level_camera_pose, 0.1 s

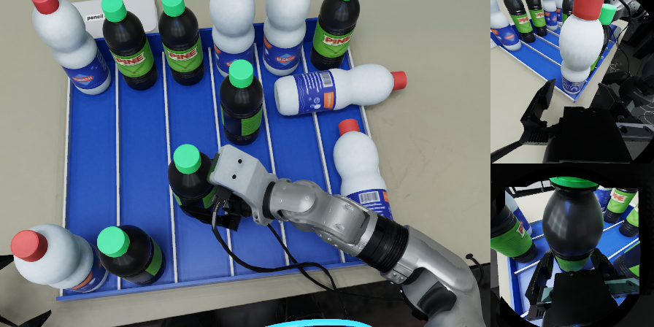R -72 593 193, -88 39 28, 30 -1 95, 63. L -273 553 47, 72 40 57, 62 0 -78, 82. Camera 675, 0 93 36, 100 0 0
R482648298412539528530499595063 L432638262572540557562500422082

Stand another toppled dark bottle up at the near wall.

R482650297412539527529499596022 L432638262572540557562500422083
